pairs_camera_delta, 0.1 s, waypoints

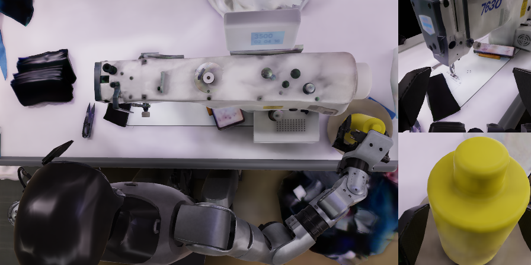R 387 -12 750, 44 -77 46, 89 45 -11, 79. L -259 57 724, 73 -68 4, 69 73 -1, 81. Camera 863, -15 0 -99

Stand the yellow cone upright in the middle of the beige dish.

R: position x=+0 y=+0 z=+0 rotation rx=+0.1 ry=-0.1 rz=-0.3 grip=+3 | L: position x=+0 y=-1 z=+0 rotation rx=-0.5 ry=+0.2 rz=+0.2 grip=+1
